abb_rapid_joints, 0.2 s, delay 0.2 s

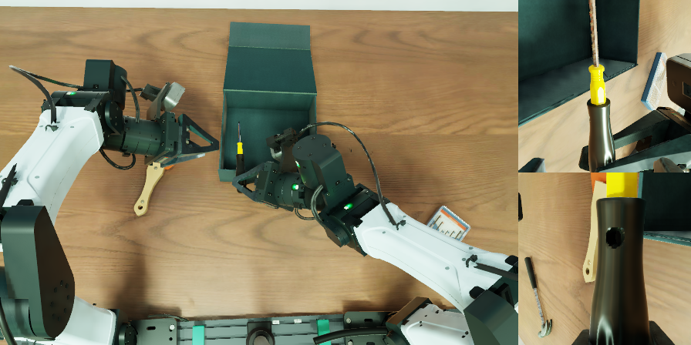R joints 36 86 36 13 -29 59, 267 30 120, 26 81 -53, -1 -54 -84, 19. L joints -3 100 67 -49 59 -3, 321 97 162, 3 -85 -53, -7 -53 84, 47. Camera 63 29 785, 32 -4 -95, -3 -100 4
T_ROB_R: MoveAbsJ [35.8,86.1,35.6,13.0,-29.4,59.0], vmax, fine, tool0;
T_ROB_R: g_MoveTo 19.2;
T_ROB_L: MoveAbsJ [-3.3,99.8,66.7,-49.4,59.0,-2.6], vmax, fine, tool0;
T_ROB_L: g_MoveTo 47.1;

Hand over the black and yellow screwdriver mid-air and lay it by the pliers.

T_ROB_R: g_MoveTo 0.0;
T_ROB_L: MoveAbsJ [-10.6,99.6,59.6,-33.7,57.0,-17.9], vmax, fine, tool0;
T_ROB_L: g_MoveTo 46.1;
